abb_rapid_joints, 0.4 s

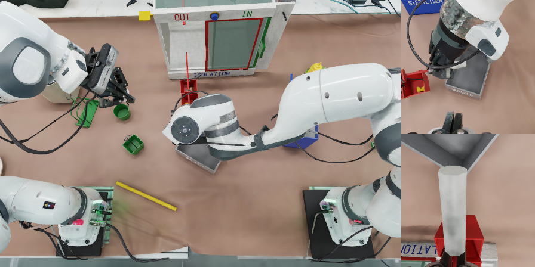R joints 37 28 37 -103 -62 123 -76, 342 87 203, 55 3 -83, -5 100 0, 6. L joints -10 -42 -13 -144 -40 107 94, 284 254 399, -6 -50 -86, -98 20 -5, 0. Camera -50 34 1037, 33 1 -94, -1 -100 -1
T_ROB_R: MoveAbsJ [37.3,27.6,36.9,-102.7,-61.5,122.8,-75.9], vmax, fine, tool0;
T_ROB_R: g_MoveTo 6.4;
T_ROB_L: MoveAbsJ [-9.7,-42.4,-12.5,-144.1,-39.8,106.6,93.7], vmax, fine, tool0;
T_ROB_L: g_MoveTo 0.0;

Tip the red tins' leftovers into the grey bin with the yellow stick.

T_ROB_R: MoveAbsJ [37.4,28.3,36.8,-102.1,-61.6,122.7,-75.9], vmax, fine, tool0;
T_ROB_R: g_MoveTo 0.3;
T_ROB_L: MoveAbsJ [-12.2,-54.5,-16.9,-147.2,-36.9,100.5,85.1], vmax, fine, tool0;
T_ROB_L: g_MoveTo 0.1;
